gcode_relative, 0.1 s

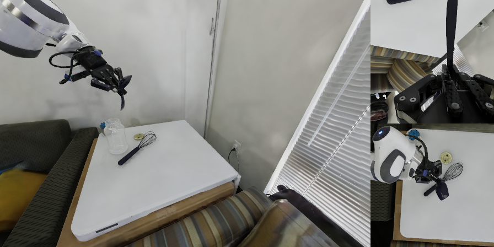R 693 177 315, 29 -60 -74, 95 7 32, 12. Camera 405 -299 440, 76 46 -45, 54 -84 5

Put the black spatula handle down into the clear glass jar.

G91 G1 X-0.6 Y6.6 Z3.7 A-2.7 B0.7 C2.8 S0.0
